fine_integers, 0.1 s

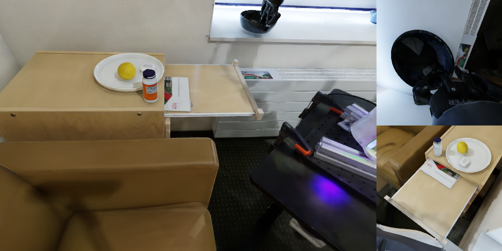R 597 -371 138, 14 -6 -99, -84 52 -16, 36. Camera 104 627 501, 48 -51 -71, -69 -72 6
59665,-37124,13790,-14880,26508,-1917,3564

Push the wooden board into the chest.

59447,-37068,13937,-14897,26551,-1877,3587
